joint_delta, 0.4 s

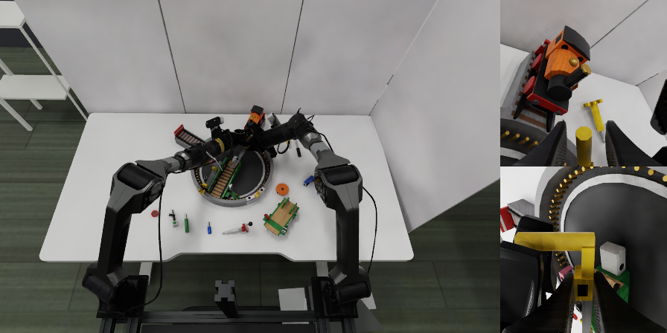R joints 13 134 -103 53 58 13, 473 -46 97, 12 73 -68, -41 -58 -70, 13. L joints -29 131 -85 33 -26 -72, 518 -34 112, 68 -65 -33, -27 -65 71, 28. Camera -106 -36 939, 51 -2 -86, 1 -100 3

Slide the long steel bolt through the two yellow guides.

R500500500500500500487 L500502499502500500496
